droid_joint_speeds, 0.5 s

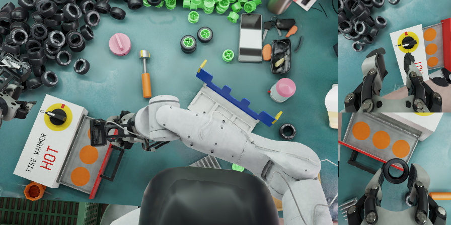R joints -33 -86 8 -78 -43 -25 51, 302 197 115, -9 61 -79, 99 15 0, 49. L joints 120 -17 -119 -112 16 -19 -59, 359 421 226, 36 -22 -91, -50 -86 0, 33. Camera 167 31 1299, 17 1 -99, 7 -100 0

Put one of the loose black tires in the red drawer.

[-0.02, -0.25, -0.02, 0.31, -0.08, 0.07, -0.08, 0.94, 0.00, 0.00, 0.00, 0.00, 0.00, 0.00, 0.00, 0.71]
